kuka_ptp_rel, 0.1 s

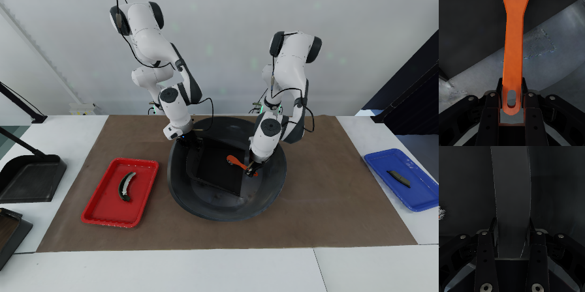R joints 29 3 -4 -128 12 136 32, 489 -138 97, 4 18 -98, -22 -96 -19, 40. L joints -26 24 -1 -99 1 125 109, 615 160 61, 1 2 -100, -73 69 0, 24. Camera 977 -40 803, -58 4 -81, 3 100 3

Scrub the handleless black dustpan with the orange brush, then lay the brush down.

R: GRIP(0.0)
L: PTP_REL {A1 0.89, A2 0.05, A3 0.05, A4 0.08, A5 0.00, A6 -0.06, A7 2.14}
L: GRIP(0.0)
